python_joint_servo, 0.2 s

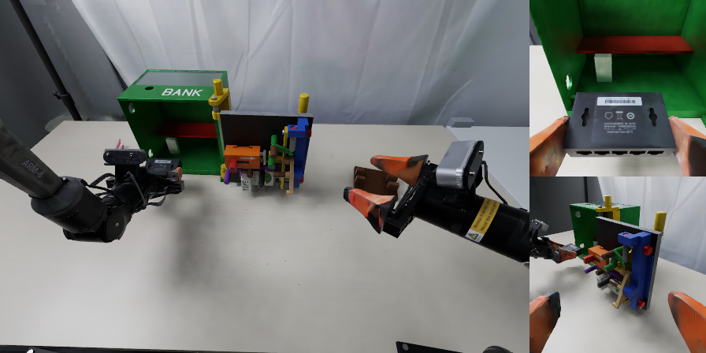R joints -20 73 -13 -75 -68 37, 259 -181 211, 69 70 -17, 71 -71 -2, 99. L joints -5 115 -29 -8 -58 -1, 415 244 79, 93 -5 -36, -6 -100 -1, 82. Camera -14 -12 481, 72 0 -70, 0 -100 0
right.servo_j([-0.357, 1.276, -0.229, -1.308, -1.190, 0.638])
right.gripper.move(0.099)
left.servo_j([-0.091, 2.008, -0.498, -0.139, -1.020, -0.018])
left.gripper.move(0.082)

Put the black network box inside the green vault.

right.servo_j([-0.314, 1.289, -0.226, -1.319, -1.117, 0.634])
right.gripper.move(0.100)
left.servo_j([-0.161, 2.017, -0.552, -0.232, -1.047, 0.020])
left.gripper.move(0.041)
